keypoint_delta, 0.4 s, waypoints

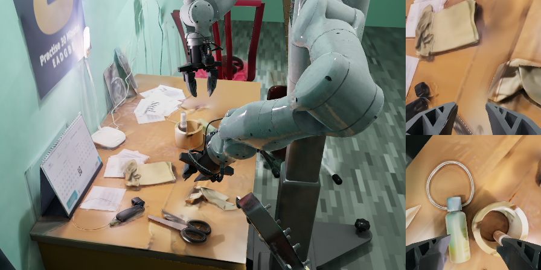R -4 655 1258, 8 96 -27, -90 -5 -43, 49. L -32 731 905, -46 81 37, 89 44 13, 26. Camera 831, 0 55 84, 100 0 0

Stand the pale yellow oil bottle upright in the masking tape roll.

R571565426472506588475513565 L545512424481485512501510471
